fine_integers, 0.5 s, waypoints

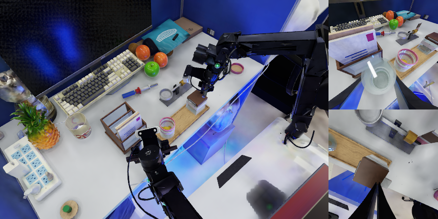R 343 -91 106, 14 11 -98, 56 -83 -1, 0. L 302 214 97, 80 -36 -49, -41 -91 1, 56. Camera 18 368 766, 44 -35 -83, -62 -78 0
34337,-9134,10592,-29305,-9007,-2616,0,30187,21414,9697,24841,-5235,14530,5587

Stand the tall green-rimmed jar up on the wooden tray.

33192,-9726,14908,-27404,-9184,-6439,4000,30294,20583,18878,23835,-3295,13020,1522
